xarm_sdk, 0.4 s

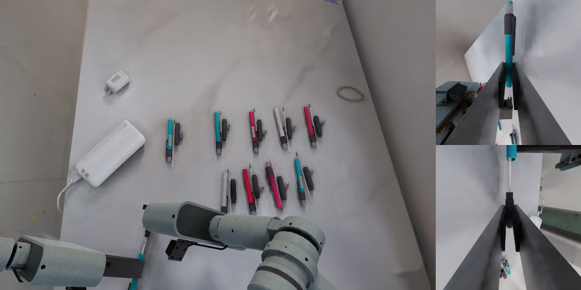R 490 40 36, 14 69 -71, 14 69 71, 8. L 408 69 40, -14 -69 -71, 13 70 -71, 9. Camera 439 -73 580, 35 -2 -94, -2 -100 2
right.set_servo_cartesian([489.9, 40.1, 35.7, 135.0, -0.2, 168.6])
right.set_gripper_position(82)
left.set_servo_cartesian([408.0, 68.5, 40.1, -135.1, -0.3, 169.0])
left.set_gripper_position(84)

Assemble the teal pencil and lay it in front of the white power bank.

right.set_servo_cartesian([472.6, 44.9, 39.9, 135.3, -0.3, 168.9])
right.set_gripper_position(0)
left.set_servo_cartesian([411.8, 68.2, 42.6, -135.2, 0.3, 169.2])
left.set_gripper_position(0)
